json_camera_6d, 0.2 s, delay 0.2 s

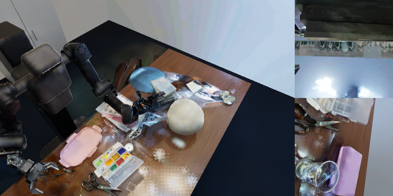R -464 415 913, 76 60 26, -36 72 -60, 107. L 112 -15 1339, 81 -39 43, 6 -68 -73, 44. Camera 1148, 1 -64 -77
{"right": {"position": [-0.464, 0.415, 0.913], "rotation": [0.545, -0.359, -0.758, -0.359, 0.717, -0.598], "gripper": 0.107}, "left": {"position": [0.112, -0.015, 1.339], "rotation": [-0.577, -0.625, 0.526, 0.065, -0.677, -0.734], "gripper": 0.044}}

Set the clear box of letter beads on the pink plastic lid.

{"right": {"position": [-0.464, 0.415, 0.913], "rotation": [0.545, -0.359, -0.758, -0.359, 0.717, -0.598], "gripper": 0.107}, "left": {"position": [0.128, -0.024, 1.346], "rotation": [-0.579, -0.627, 0.521, 0.063, -0.671, -0.738], "gripper": 0.029}}
